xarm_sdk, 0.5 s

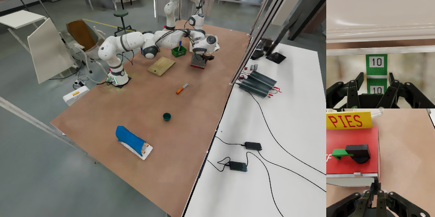R 666 45 134, -7 57 -82, 99 11 -1, 11. L 402 443 10, 0 0 -100, 38 -93 0, 63. Camera 882 -1151 891, -31 49 -81, 86 51 -2
right.set_servo_cartesian([665.7, 45.5, 133.7, -179.6, -35.1, 96.3])
right.set_gripper_position(111)
left.set_servo_cartesian([402.0, 442.6, 10.5, 180.0, -0.1, 22.0])
left.set_gripper_position(619)

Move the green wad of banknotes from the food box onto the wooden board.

right.set_servo_cartesian([660.2, 5.2, 131.7, -179.8, -34.9, 82.3])
right.set_gripper_position(0)
left.set_servo_cartesian([401.6, 441.5, 11.7, 180.2, -0.1, 22.2])
left.set_gripper_position(395)
